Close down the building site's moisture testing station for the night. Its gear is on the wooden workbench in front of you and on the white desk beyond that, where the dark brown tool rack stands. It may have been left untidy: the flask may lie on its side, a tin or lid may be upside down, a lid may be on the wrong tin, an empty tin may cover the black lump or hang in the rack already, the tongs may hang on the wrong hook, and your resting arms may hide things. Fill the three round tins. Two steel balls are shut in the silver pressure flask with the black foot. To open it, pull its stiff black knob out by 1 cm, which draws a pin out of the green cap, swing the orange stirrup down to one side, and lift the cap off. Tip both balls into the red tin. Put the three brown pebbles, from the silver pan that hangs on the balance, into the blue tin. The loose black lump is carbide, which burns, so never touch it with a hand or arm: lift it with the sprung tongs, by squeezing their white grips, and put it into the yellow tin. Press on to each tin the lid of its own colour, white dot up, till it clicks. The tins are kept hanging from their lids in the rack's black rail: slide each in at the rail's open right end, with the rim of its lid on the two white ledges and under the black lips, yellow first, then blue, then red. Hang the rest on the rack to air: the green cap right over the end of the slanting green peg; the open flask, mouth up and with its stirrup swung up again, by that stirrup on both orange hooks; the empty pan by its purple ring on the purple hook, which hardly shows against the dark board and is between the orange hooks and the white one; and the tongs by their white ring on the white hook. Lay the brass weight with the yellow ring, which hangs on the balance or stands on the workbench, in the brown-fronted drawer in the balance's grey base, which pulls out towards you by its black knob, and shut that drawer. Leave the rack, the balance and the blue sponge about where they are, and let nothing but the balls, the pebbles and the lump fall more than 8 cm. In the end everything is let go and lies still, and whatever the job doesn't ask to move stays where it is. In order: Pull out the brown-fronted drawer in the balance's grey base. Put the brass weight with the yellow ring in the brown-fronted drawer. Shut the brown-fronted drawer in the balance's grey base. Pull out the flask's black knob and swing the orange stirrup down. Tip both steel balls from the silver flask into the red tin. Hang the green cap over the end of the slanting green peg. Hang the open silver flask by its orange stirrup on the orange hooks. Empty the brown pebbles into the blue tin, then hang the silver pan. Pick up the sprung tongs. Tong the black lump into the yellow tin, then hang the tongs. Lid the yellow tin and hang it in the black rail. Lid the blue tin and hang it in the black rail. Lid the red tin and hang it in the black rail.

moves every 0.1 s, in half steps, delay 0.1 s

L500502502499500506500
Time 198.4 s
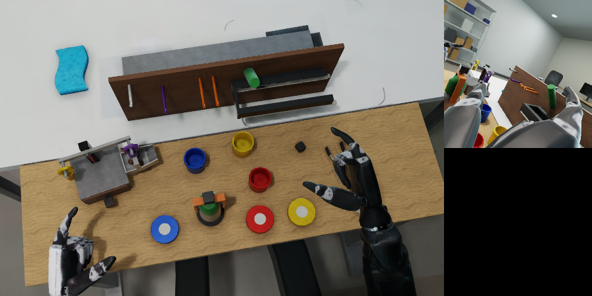C572 R544703312407474525535454581092e586746221 L445716280580454539447478582093e445744177

L500502502496498512500
L497504504495498524500
L495506505494496531500e486496502
L493506505491496535500e484494502
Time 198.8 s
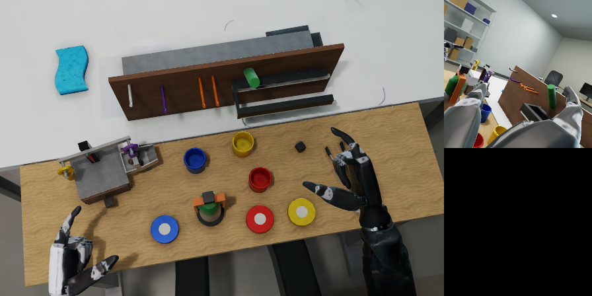C572 R544703312407474525535454581092e586746221 L445717281584465541449475582093e444743177

L495502505493496535500
L497502506493496537460
L495502507491496539460
L495502505493496537474
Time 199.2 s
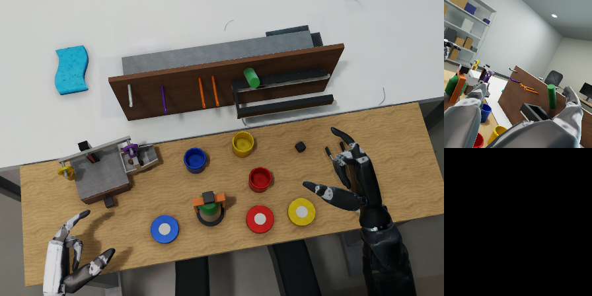C572 R544703312407474525535454581092e586746221 L445720282589495546455467583053e439742177

L495502505493496537489
L497504508493496537500
L497502508495498538500
L499500506497498538500
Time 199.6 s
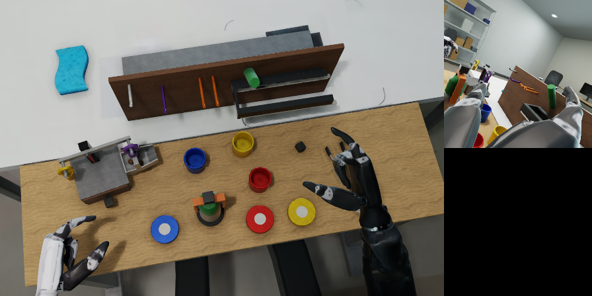C572 R544703312407474525535454581092e586746221 L444722283585518549461461583042e434739177

L501504506501498538500
L501504506503500539500
L501504506505500537500
L503500506507500539500
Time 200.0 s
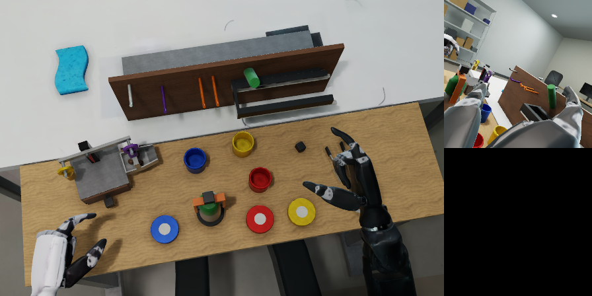C572 R544703312407474525535454581092e586746221 L443724285575542551471452583042e429737177

L505504507505500539500
L505504507505502537500
L505502507505502537500
L503502506505502537500
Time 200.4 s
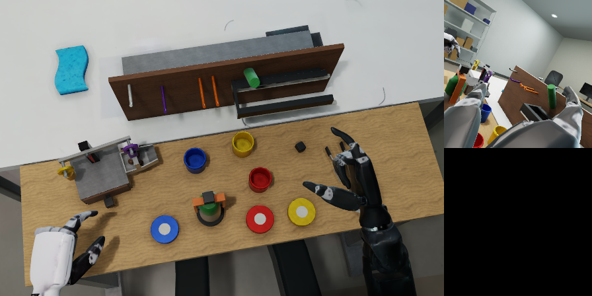C572 R544703312407474525535454581092e586746221 L442725286560560553485444581042e426736179

L505502507505502537500
L505506507507502537500
L507504505509504538500
L507506505509506536500
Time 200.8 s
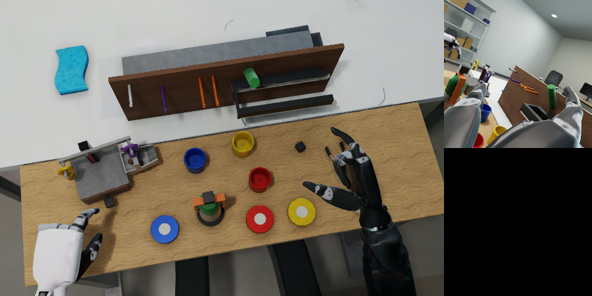C572 R544703312407474525535454581092e586746221 L442727288541572556501439579042e424735180

L505504507511508536500
L503506506511508536500
L501510506511508536500
L503510506512508534500
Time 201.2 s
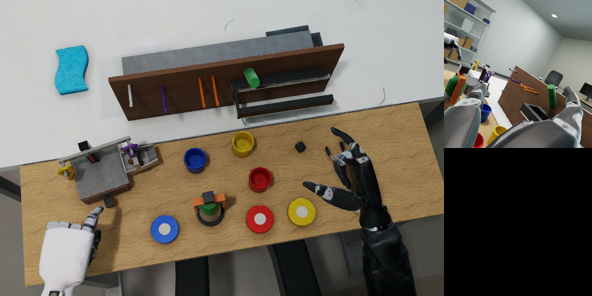C572 R544703312407474525535454581092e586746221 L442727289522576561522435573042e423734181

L503512506510508534500e467476504
L503510506509510536500e461472505
L499512506509510538500
L499510506511508536500
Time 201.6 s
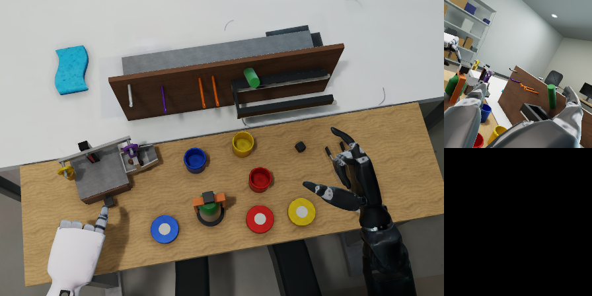C572 R544703312407474525535454581092e586746221 L443729290506575566542438566042e419731181

L503512506509508536500
L503512505510510534500e468476510
L501510506512512534500e462470511
L497512506509514536500
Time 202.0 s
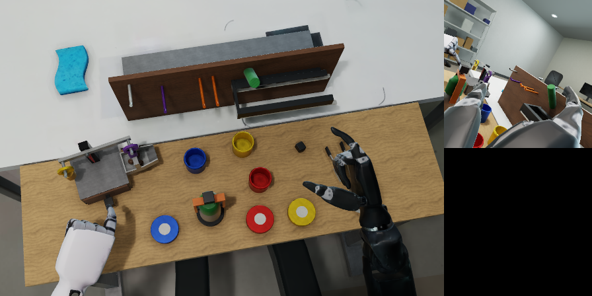C572 R544703312407474525535454581092e586746221 L443731292489567574563448557042e415728183

L499510506509516536500
L499510508510518534500
L499510508510518534500
L497512508509516536500
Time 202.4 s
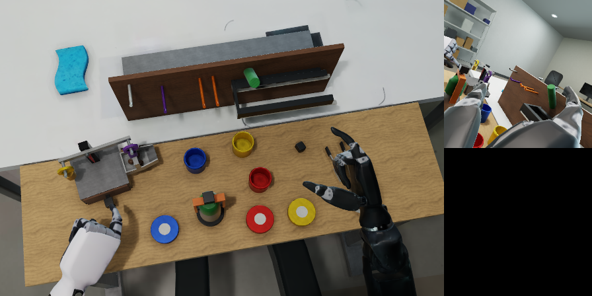C572 R544703312407474525535454581092e586746221 L443733293483558580579459547042e410725185

L499510506510516534500e469472520
L499510508510518534500e469470522
L497508508509518536500
L495508509510516534500
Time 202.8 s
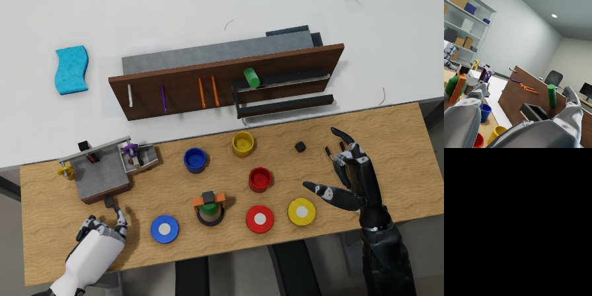C572 R544703312407474525535454581092e586746221 L443736294479546586593481533042e405720189

L497506508510516534500
L497510510509512525500
L499510510506510517500
L499512510502506512500
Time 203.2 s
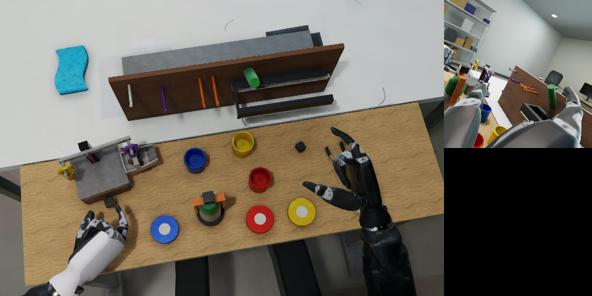C572 R544703312407474525535454581092e586746221 L443737295479537590597496525042e403718192

L499506508503504508500
L499506508
L499510508
L499510508500502502500
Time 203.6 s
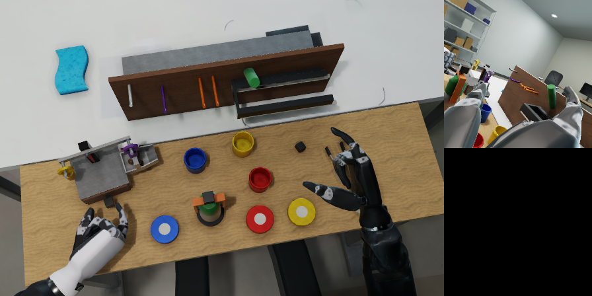C572 R544703312407474525535454581092e586746221 L442739297478534591597501523042e403718194

L501504504
hold
hold
hold
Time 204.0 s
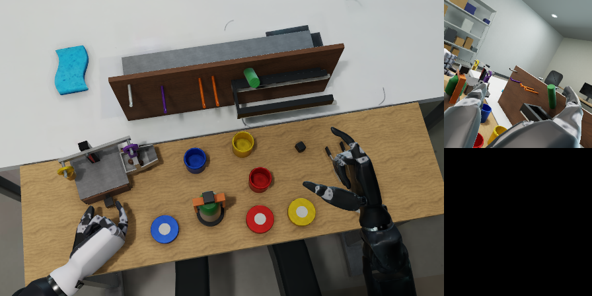C572 R544703312407474525535454581092e586746221 L442740298479534591598502522042e403719195

hold
L499512506
L498520514
L496522516
L499510510
L499508508
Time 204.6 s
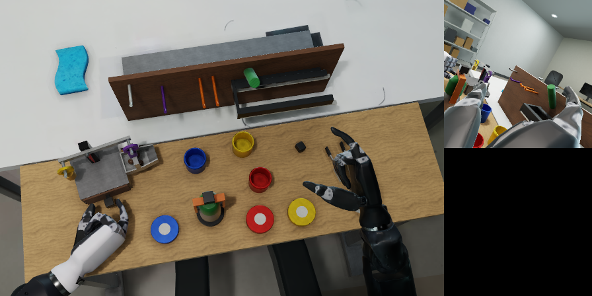C572 R544703312407474525535454581092e586746221 L442743300479535591598502522042e404720197

L501510508
L501512510
L501512510
L499512510
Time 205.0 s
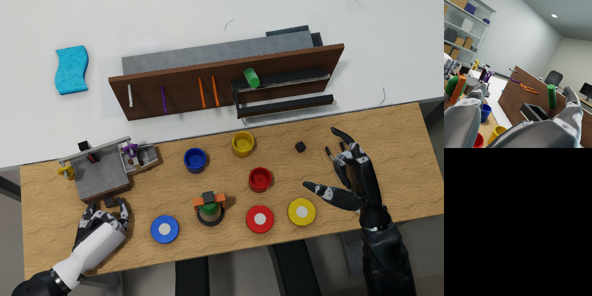C572 R544703312407474525535454581092e586746221 L441745301479535591598502522042e405721198

L499510508
L499504504500500500460
L502500500500500500460
L498500502500500500489
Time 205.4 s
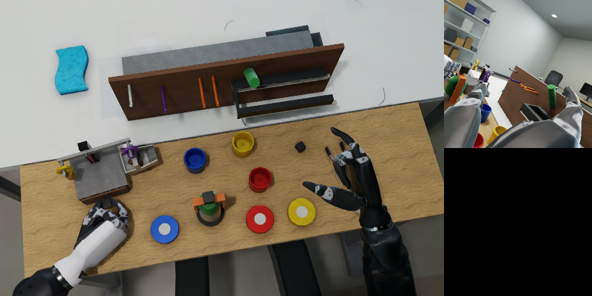C572 R544703312407474525535454581092e586746221 L442747302480535592598502521016e406722199

L498500502500498500488
L498500502500498500488
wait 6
L499500494
L502500486
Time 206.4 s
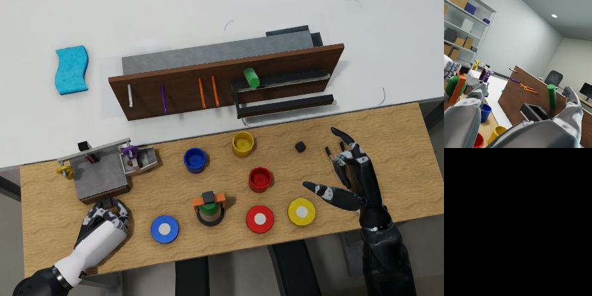C572 R544703312407474525535454581092e586746221 L442747302480535592598502521017e406722199

L508502473
L514502459
L517502452
L515502452
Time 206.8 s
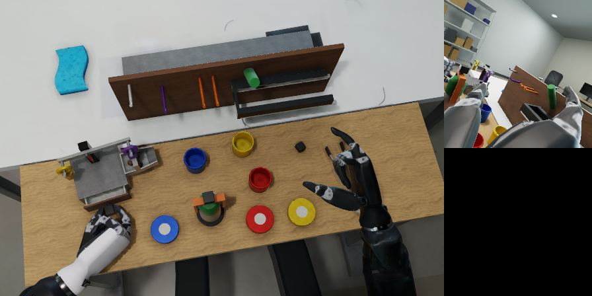C572 R544703312407474525535454581092e586746221 L444747297479535591598502522017e406722194

L511502463
L510502469
L510502471
L507502475
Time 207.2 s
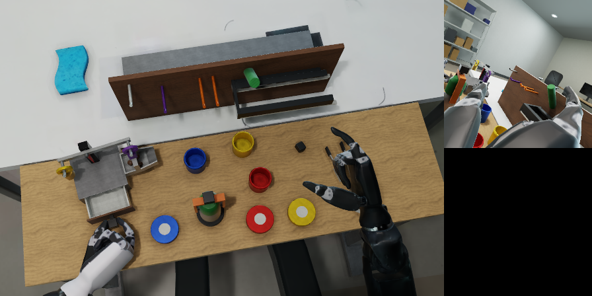C572 R544703312407474525535454581092e586746221 L446747291479535591598502522017e406721189

L507502479
L507502481
L507502481
L506502483
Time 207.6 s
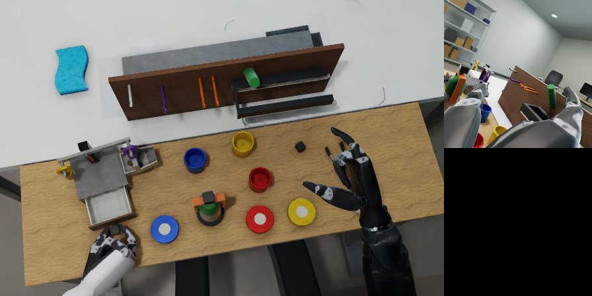C572 R544703312407474525535454581092e586746221 L447747288479535591598502522017e406721186

L506502485
L504502486
L503500490
L503500494
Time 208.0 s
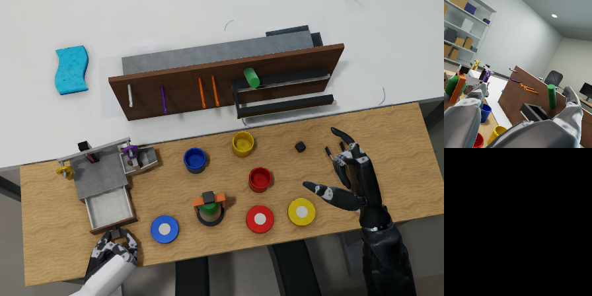C572 R544703312407474525535454581092e586746221 L447747286479535591598502522017e406721185

L501502496
L501502496
L503502496
L503500496
hold
hold
L501502496
L501502496
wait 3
L500500498500500500526
L500500498500500500526
L500500498500500500515
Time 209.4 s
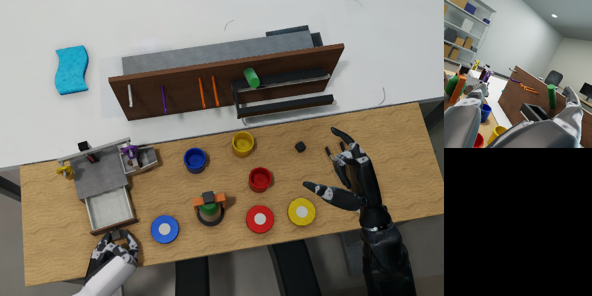C572 R544703312407474525535454581092e586746221 L448747286479535591598502522024e406720184

L500500500500500500505
hold
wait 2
L503490496
L503484490
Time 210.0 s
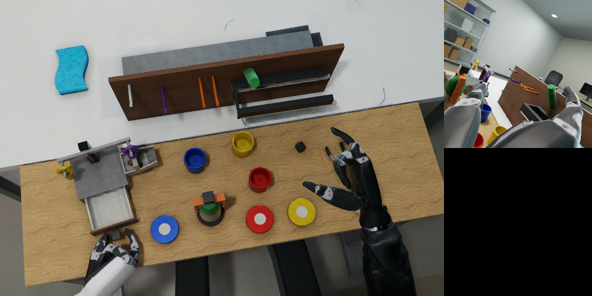C572 R544703312407474525535454581092e586746221 L448747285479535591598502522032e406720184

L505468478
L504460470498500498500
L503454478493500489500
L497458492486498482500
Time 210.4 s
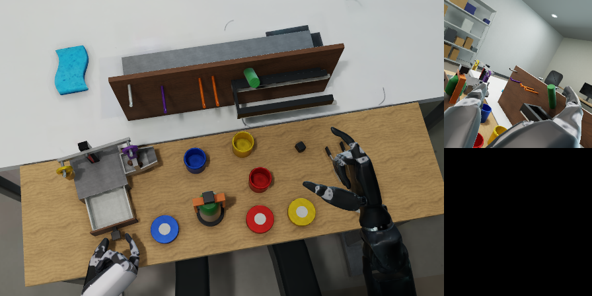C572 R544703312407474525535454581092e586746221 L449740282480536591598499522032e404716181

L493456507483496477500
L492454517481494473500
L493452523484494472500
L493452525484496472500
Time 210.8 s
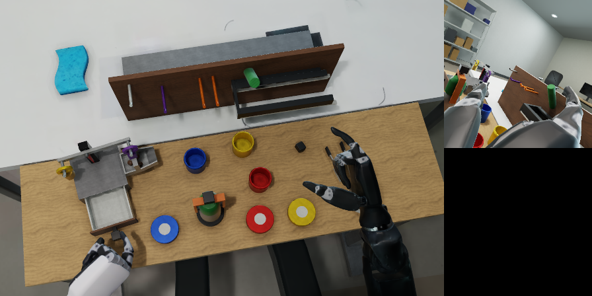C572 R544703312407474525535454581092e586746221 L448733282486552584595483527032e400711182

L493452523484496472500
L491452525483496474500
L493452525484496472507e471458534
L493452525484496472507e469452534
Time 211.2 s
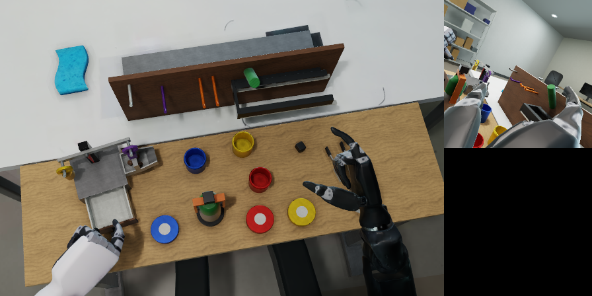C572 R544703312407474525535454581092e586746221 L446724286497566575587465534033e397707187

L491454523481496475505
L491454523481494473500
L491454525483494474500
L491454525484496472500e482462530
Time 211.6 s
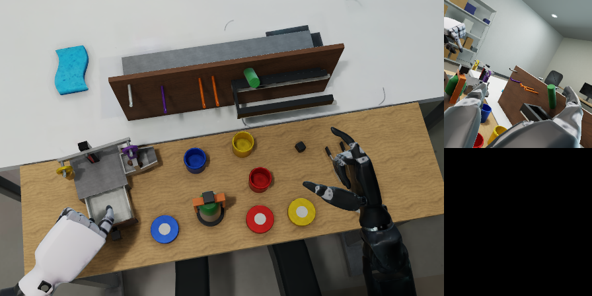C572 R544703312407474525535454581092e586746221 L445715291512576564574450545036e392699193

L491454525482496471500e482456530
L489456525481494473500
L491454525483494474500
L493454525484494472500
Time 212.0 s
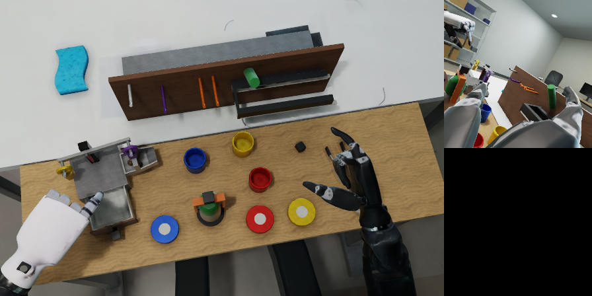C572 R544703312407474525535454581092e586746221 L444707294527580554562443554036e390694197

L491454525482496471500
L491452525484496472500e491470525
L484460526484494472500e493474523
L480472528482494471500
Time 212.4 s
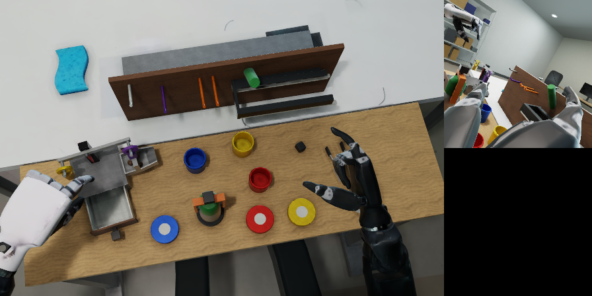C572 R544703312407474525535454581092e586746221 L442698299546578542544439566036e388690202

L474488529482494471500
L472494530482494471500
L470500530480494469500
L469500532480496469500
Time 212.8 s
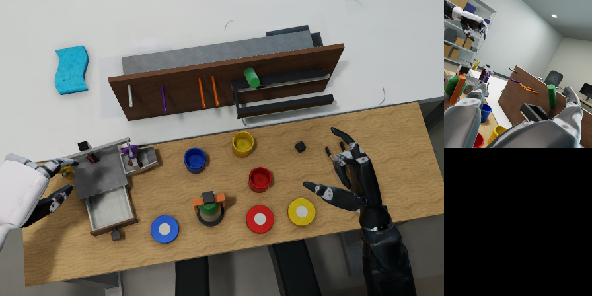C572 R544703312407474525535454581092e586746221 L436697304559573535528441576036e388689205

L471500532482496469500
L471500532482494467500
L472500530482494467500
L471502532480496469500
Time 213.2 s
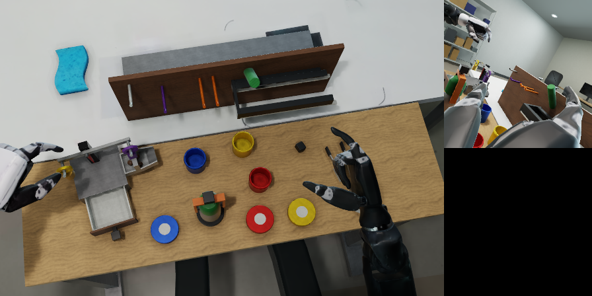C572 R544703312407474525535454581092e586746221 L430698309574562528512448585036e389691209

L471500532480496469500
L471498532482494467500e514526530
L471496532482494467500e516530530
L471498534482494467500
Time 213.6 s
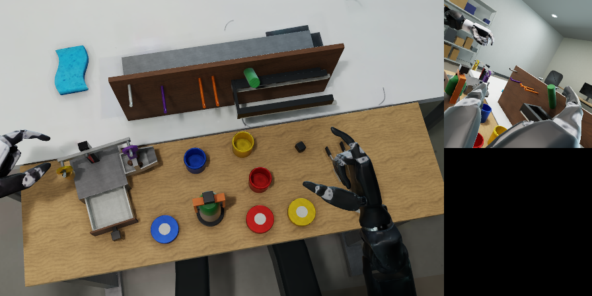C572 R544703312407474525535454581092e586746221 L424699315585547521499461592036e391694214

L471496534482494467500
L471494534482494467500
L471496534482494467500
L471498532480494467500
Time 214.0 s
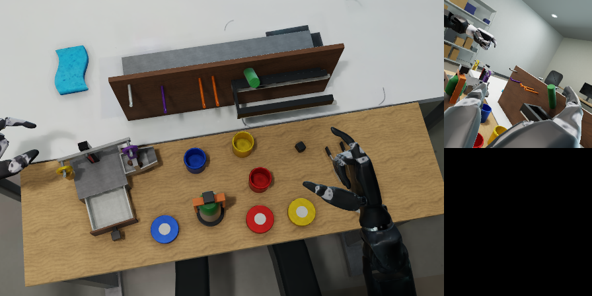C572 R544703312407474525535454581092e586746221 L417699320594529520487476596036e393697219

L474508525482494471500
L479514519485496474500
L488538496490498483500
L499558480495498491500
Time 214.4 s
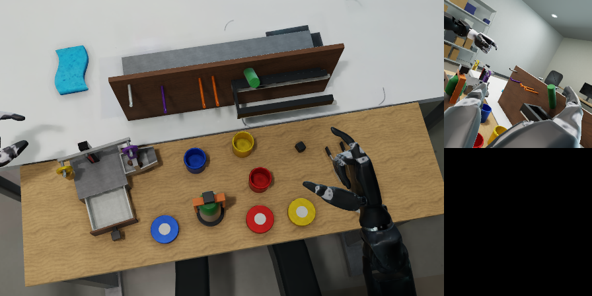C572 R544703312407474525535454581092e586746221 L412701324597513521480491598036e394699223

L502558474497500495500
L502562470
L503562466e516544472
L501564466e518546472
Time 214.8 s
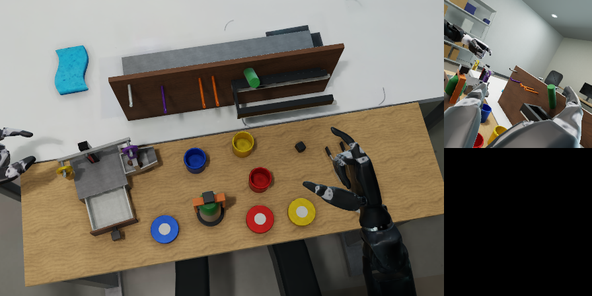C572 R544703312407474525535454581092e586746221 L413712319597511521480493598036e396704220

L503548474
L507540481
L508532485
L508530487
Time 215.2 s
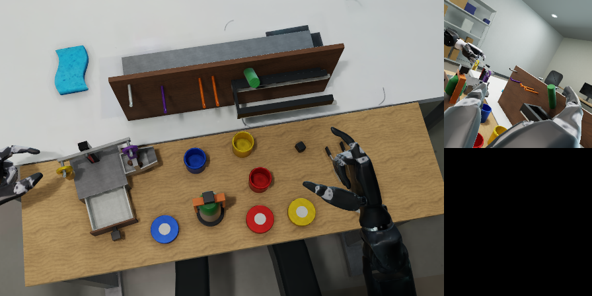C572 R544703312407474525535454581092e586746221 L413721314597510520480494598036e398710216

L507524491e515528490
L505518493e517528492
L505514493
L505514495
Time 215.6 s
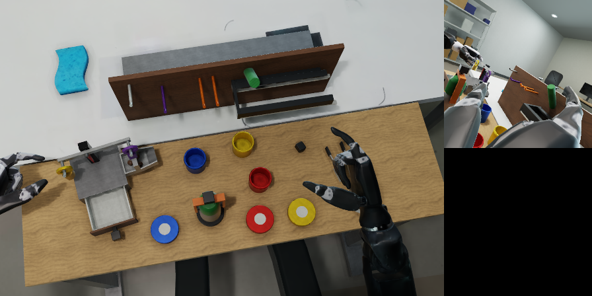C572 R544703312407474525535454581092e586746221 L414725313597511521480493598036e400714214

L508512497
L512508500
L514508500
L510504501e512518500
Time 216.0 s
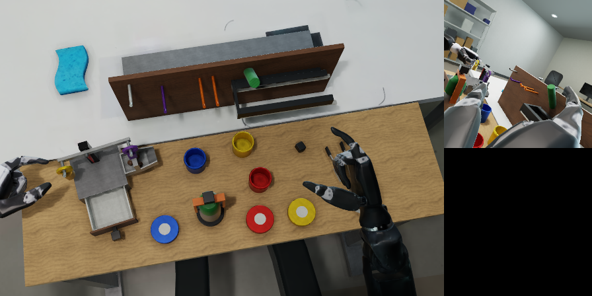C572 R544703312407474525535454581092e586746221 L415728312597510521480494598036e401715214

L506502501e512516500
L504498501
hold
hold
